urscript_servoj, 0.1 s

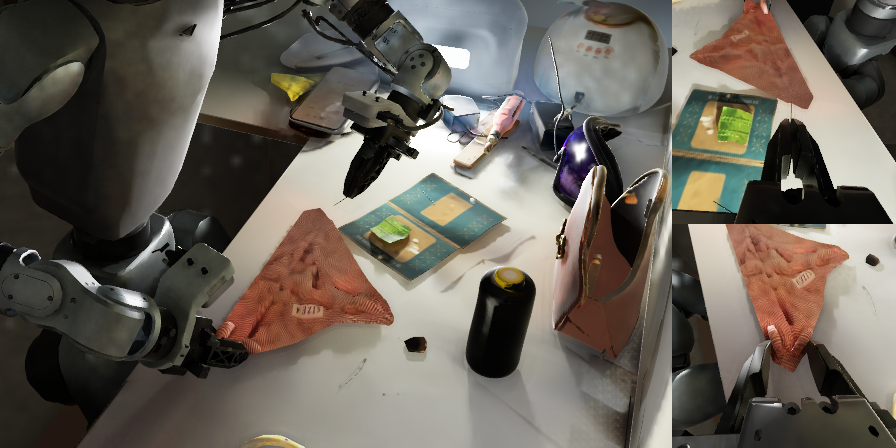R joints 15 -29 2 -27 -13 10 65, 137 -113 10, 23 67 -70, 95 -32 1, 37. L joints -33 75 -53 17 -30 -36 -73, 157 164 30, -28 -71 -65, -93 36 2, 2. Camera 478 -605 638, -32 72 -62, 91 41 0
servoj([0.2667, -0.5046, 0.0364, -0.4766, -0.2263, 0.1792, 1.1362]) # right
rq_move(140) # right
servoj([-0.5690, 1.3081, -0.9250, 0.2884, -0.5226, -0.6232, -1.2816]) # left
rq_move(249) # left

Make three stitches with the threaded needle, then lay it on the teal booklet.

rq_move(255) # right
servoj([-0.5682, 1.3111, -0.9173, 0.2733, -0.5406, -0.6226, -1.2794]) # left
rq_move(255) # left
